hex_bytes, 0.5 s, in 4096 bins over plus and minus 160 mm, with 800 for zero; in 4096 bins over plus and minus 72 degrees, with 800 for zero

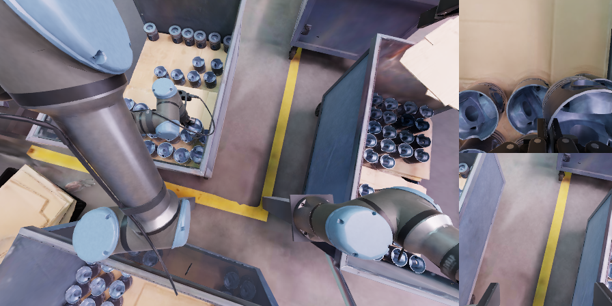R 370 217 278, -1 89 46, 100 2 -1, 87. L -221 786 326, 0 100 0, 99 0 -15, 7. Camera 961, 0 97 22, 100 0 0

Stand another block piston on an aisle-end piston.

80080080080080080000078B8B08668017FC802FF2
